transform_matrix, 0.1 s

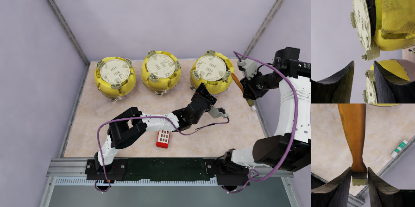R 275 -366 261, 43 24 -87, 64 -76 11, 24. L 340 -187 224, 83 -54 -9, -2 12 -99, 30. Camera -109 19 852, 50 3 -87, 1 -100 -4
right matrix: 0.633 0.641 0.435 0.275 0.605 -0.759 0.239 -0.366 0.483 0.112 -0.868 0.261; gripper: 0.024
left matrix: -0.551 -0.025 0.834 0.340 -0.830 0.122 -0.545 -0.187 -0.088 -0.992 -0.087 0.224; gripper: 0.030

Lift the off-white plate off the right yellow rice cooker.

right matrix: 0.635 0.643 0.427 0.274 0.607 -0.758 0.240 -0.366 0.478 0.107 -0.872 0.259; gripper: 0.000
left matrix: -0.557 -0.022 0.831 0.341 -0.827 0.111 -0.551 -0.186 -0.080 -0.994 -0.080 0.222
